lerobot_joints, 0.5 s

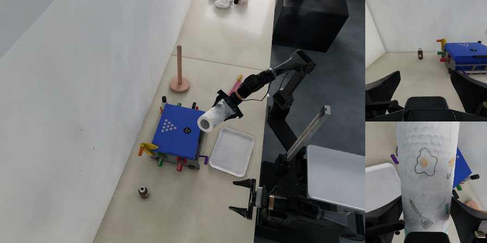R joints 38 81 -65 -10 43 -18, 310 -85 227, 51 25 -83, 78 -53 32, 81. L joints -2 -1 0 -1 18 1, 184 293 198, 97 -1 -22, -1 -100 -1, 99. Camera 316 639 1234, 13 -52 -84, -97 -25 0
{"right_j1.pos": 37.5, "right_j2.pos": 81.2, "right_j3.pos": -65.0, "right_j4.pos": -9.5, "right_j5.pos": 42.8, "right_j6.pos": -18.0, "right_grip.pos": 81, "left_j1.pos": -2.0, "left_j2.pos": -0.5, "left_j3.pos": -0.3, "left_j4.pos": -0.7, "left_j5.pos": 17.8, "left_j6.pos": 0.5, "left_grip.pos": 100}

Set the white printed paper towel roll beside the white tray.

{"right_j1.pos": 46.5, "right_j2.pos": 85.0, "right_j3.pos": -62.1, "right_j4.pos": -9.6, "right_j5.pos": 44.8, "right_j6.pos": -17.1, "right_grip.pos": 41, "left_j1.pos": -2.0, "left_j2.pos": -0.5, "left_j3.pos": -0.3, "left_j4.pos": -0.7, "left_j5.pos": 17.8, "left_j6.pos": 0.5, "left_grip.pos": 100}
